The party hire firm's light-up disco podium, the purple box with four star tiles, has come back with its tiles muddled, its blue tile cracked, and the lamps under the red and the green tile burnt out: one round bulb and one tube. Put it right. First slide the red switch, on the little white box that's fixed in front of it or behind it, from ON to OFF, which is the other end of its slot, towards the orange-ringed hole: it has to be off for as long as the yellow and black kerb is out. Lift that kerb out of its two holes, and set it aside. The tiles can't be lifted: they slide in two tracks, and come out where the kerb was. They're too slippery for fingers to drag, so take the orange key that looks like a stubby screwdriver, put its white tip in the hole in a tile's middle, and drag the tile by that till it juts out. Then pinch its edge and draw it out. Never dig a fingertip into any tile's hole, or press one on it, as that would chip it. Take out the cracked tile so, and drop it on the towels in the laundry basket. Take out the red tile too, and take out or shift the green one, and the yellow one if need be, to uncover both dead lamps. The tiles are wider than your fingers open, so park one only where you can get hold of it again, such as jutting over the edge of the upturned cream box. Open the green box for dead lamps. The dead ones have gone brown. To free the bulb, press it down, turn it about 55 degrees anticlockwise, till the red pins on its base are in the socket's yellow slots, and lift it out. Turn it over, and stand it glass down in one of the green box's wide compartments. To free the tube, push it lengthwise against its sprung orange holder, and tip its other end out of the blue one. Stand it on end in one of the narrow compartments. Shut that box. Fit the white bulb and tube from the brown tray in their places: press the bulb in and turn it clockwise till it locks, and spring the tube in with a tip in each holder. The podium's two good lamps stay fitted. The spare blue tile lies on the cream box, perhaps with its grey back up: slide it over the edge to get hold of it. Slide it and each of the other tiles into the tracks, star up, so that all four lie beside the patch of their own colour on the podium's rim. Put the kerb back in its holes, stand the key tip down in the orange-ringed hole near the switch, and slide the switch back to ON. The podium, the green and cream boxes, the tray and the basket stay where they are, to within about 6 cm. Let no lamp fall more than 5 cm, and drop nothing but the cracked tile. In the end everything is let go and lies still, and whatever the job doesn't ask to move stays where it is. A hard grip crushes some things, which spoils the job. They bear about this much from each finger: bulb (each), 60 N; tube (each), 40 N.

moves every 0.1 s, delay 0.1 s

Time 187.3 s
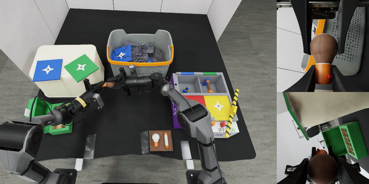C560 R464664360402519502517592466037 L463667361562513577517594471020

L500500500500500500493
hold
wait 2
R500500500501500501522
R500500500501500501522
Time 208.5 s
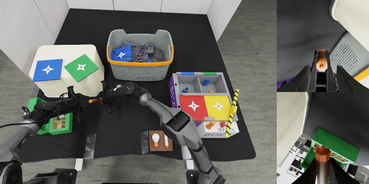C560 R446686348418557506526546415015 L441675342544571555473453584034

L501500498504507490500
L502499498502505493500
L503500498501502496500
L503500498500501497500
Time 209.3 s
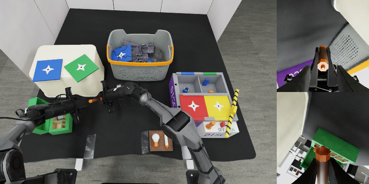C560 R446686348418557506526546415015 L441675341556563554473453584034

hold
hold
hold
L503503503
L506506506
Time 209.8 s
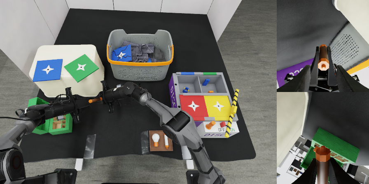C560 R446686348418557506526546415015 L441675341556563553473453584034

L508508508
L507508508
L505507508
L504506508
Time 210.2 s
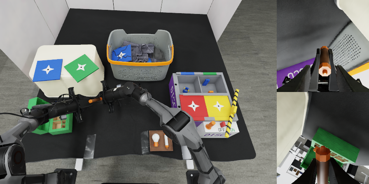C560 R446686348418557506526546415015 L444678343557563553472454585034

L504506508501500501500
L503505507
L502503507
L502502506
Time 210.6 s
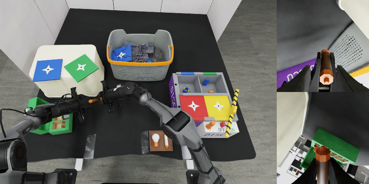C560 R446686348418557506526546415015 L445680344558562552472455585034

L501501505
L500500505
L499499504
L499499504
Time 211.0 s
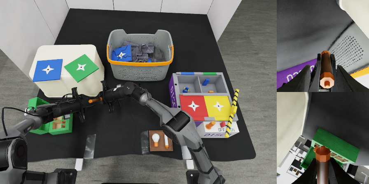C560 R446686348418557506526546415015 L446681344558562552472455585034

L499499504501500502493
L499499504501500502493
L499498503501500501486
L500499502501500501486
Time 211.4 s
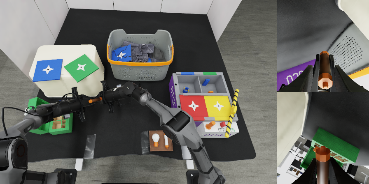C560 R446686348418557506526546415015 L446681345557563553472454584025

L500500501500500501488
L500500501500500500491
L500499500500500500491
L500500500500500500495
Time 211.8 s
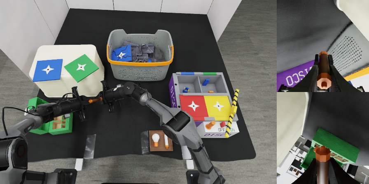C560 R446686349418557506526546415015 L446681345557563553473454584015

L500500500500500500495
L500500500500500500495
hold
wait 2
R500500500499500500522
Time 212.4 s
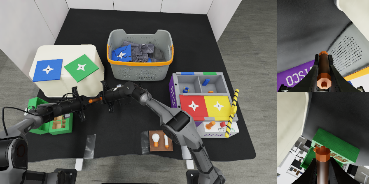C560 R446686349418557506526546415015 L446681345557563553473454584015

R500500500499500500522
R500500500499500500515
hold
hold
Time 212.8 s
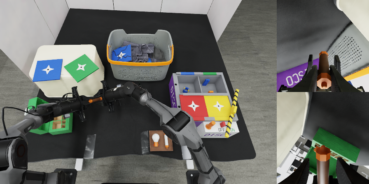C560 R446685349418557506526546415035 L446681345557563553473454584015

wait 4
R507498500
R513493501
R526482497503499499500
R536469495506498498500 L500499500
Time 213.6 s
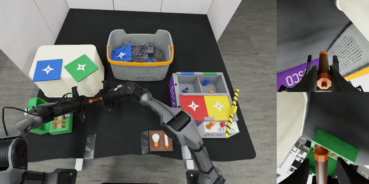C560 R448685348419558505526544414035 L446681345557563553473454584015

R547472481513492490500 L499495498502505503490
R555483467519487481500 L499491497503509507490
R564501459523483474500 L495489488503519516490
R567512456523481471500 L490487480503527523490
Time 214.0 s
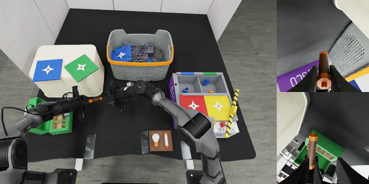C560 R464678342426567507539551423035 L446680345557565551481450585015

R568518457521480472500 L475492472499530531490
R570519461520481473500 L463499467496529536490
R571520464519480474500 L446506464490524539490
R570520467518480475500 L434511462487520541490
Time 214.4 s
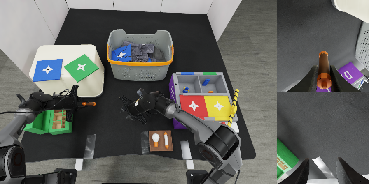C560 R487684326450586508569545444035 L438677338546582534527451583015

R570521469517479476500 L427514458483514539490
R570521470516479476500 L426516456480511537490
R570522471515478477500 L440514461482507529490
R569523472513478477500 L455511467485504521490
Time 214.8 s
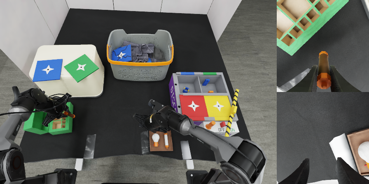C560 R512691314475596513590528468035 L416682326511598513558483580015

R565524474511478478500 L474507479490501512490
R561525475509479479500 L487505487494499505490
R543519482506483485500 L494504491496499502490
R527514488503488490500 L497503493497499501490
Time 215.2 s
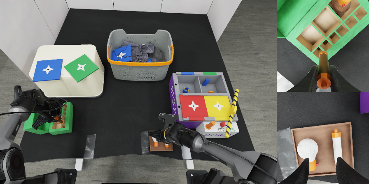C560 R534699304497598518599505490035 L407684321497600505562497578015

R511506495502493496500 L498503494
R503502498502495499500 L498503494
R500500499502496500500 L498503495
R500500499501497501500 L499502497
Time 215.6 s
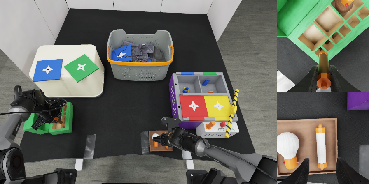C560 R539702302502598518600499496035 L407684320497600504562499579015

R500500499501497501500 L499501498
R500501499501497501500
hold
hold
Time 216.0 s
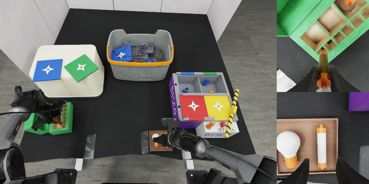C560 R539702301501598519600500498035 L406685320497600503561500579015

hold
hold
hold
R501504502 L500504500
R501508504500501499500 L499508500
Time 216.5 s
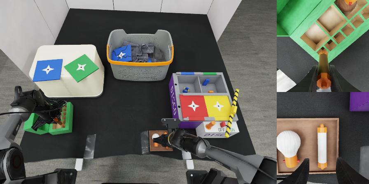C560 R539702301500598519600500499035 L406685320497600503561500579015

R501515506 L499508501
R501521507 L498506502
R501522507 L498504504
R501516505 L499503504
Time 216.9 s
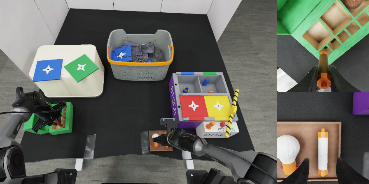C560 R538706303500598520600500500035 L406687318497600501561501579015

R501513503 L499502504
R502513502 L499501504
R502513502 L499500504
R502513502 L499500504
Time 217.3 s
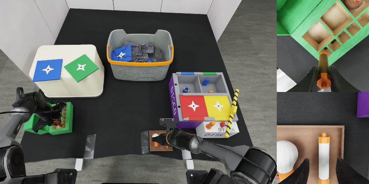C560 R538709305500598520600500500035 L406687318497600501561501580015

R502513502 L499500504
R502510501 L499500503
R503509500 L500500502
R503509500
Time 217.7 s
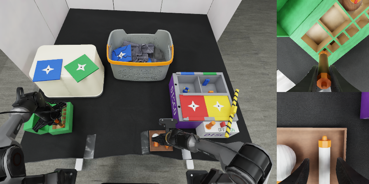C560 R538712305500598521600500500035 L406687319497600502561500580015

R503508500
R503506500
R503505499
R503504499
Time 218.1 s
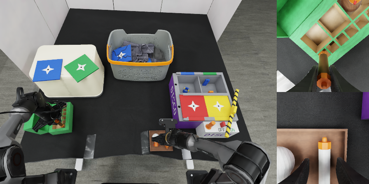C560 R538713306500598521600500500035 L406687319497600502561500579015

R503504499499502500493
R503504499499502499493
R502503499499502499486
R501502499499501500486
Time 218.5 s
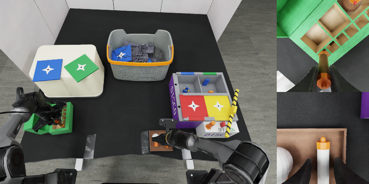C560 R539713305500598520600500499026 L406687319497600502561500579015

R500501500500500500486
R500500500500500500489
R500500500500500500491
R500500500500500500495
